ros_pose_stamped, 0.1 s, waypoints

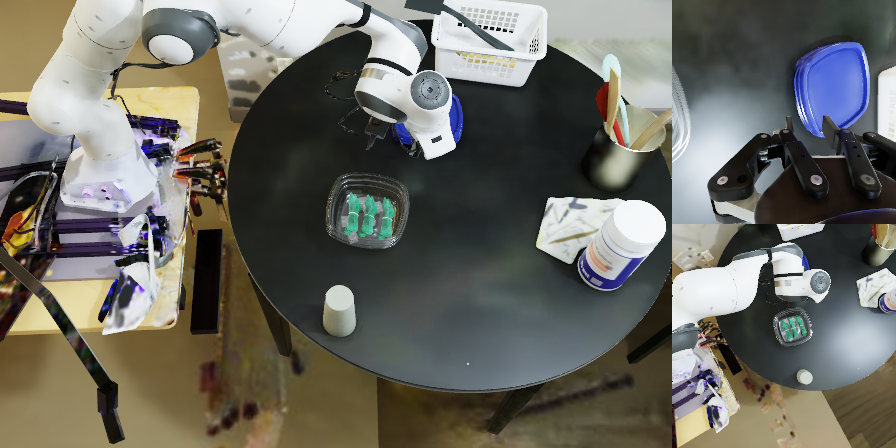R 693 19 109, 11 44 -89, 42 79 44, 40. Camera 464 -888 1241, 2 51 -86, 100 -4 -1
pose: {position: {x: 0.6930, y: 0.0193, z: 0.1091}, orientation: {x: 0.222, y: 0.947, z: 0.231, w: 0.001}}
gripper: {position: 0.0401}

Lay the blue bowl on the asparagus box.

pose: {position: {x: 0.7159, y: 0.0445, z: 0.0804}, orientation: {x: 0.094, y: 0.972, z: 0.212, w: 0.022}}
gripper: {position: 0.0399}
